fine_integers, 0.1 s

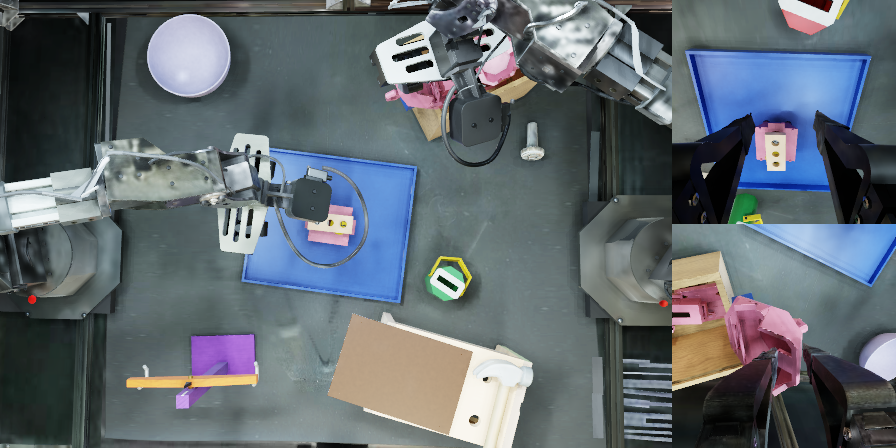R 225 -80 219, -6 21 -98, -32 92 22, 17. L 79 124 121, -3 -9 -100, 99 -10 -2, 46. Camera 0 -8 853, 7 3 -100, 1 -100 -3
22500,-7951,21864,5140,-30587,-3459,1717,7868,12358,12056,22974,20784,-1266,4630

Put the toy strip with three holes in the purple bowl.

25025,-11401,22098,6028,-30290,-3529,0,6894,8487,11335,23037,20817,-872,4542
